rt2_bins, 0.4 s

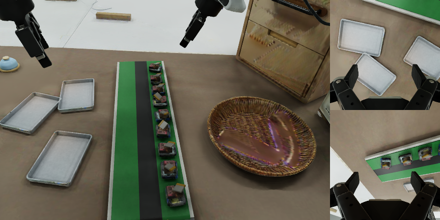R 756 -97 160, 15 42 -89, -96 27 -3, 88. L 558 257 197, 10 -22 -97, -92 -38 -1, 87. Camera 6 -17 516, 75 -3 -66, -1 -100 3

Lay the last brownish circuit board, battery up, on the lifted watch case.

0 120 114 138 127 128 127 0 128 128 128 128 128 128 1
